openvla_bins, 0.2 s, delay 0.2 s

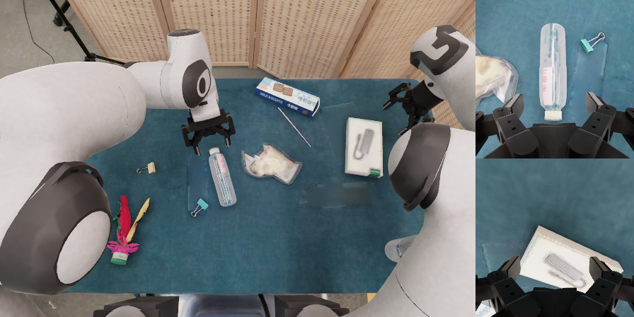R 479 -118 889, -30 45 84, 32 88 -36, 85. L -72 -31 833, 13 71 69, -96 27 -11, 77. Camera 873, 0 -37 -93

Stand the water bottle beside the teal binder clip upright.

128 128 128 128 128 128 254 128 128 128 128 128 128 232
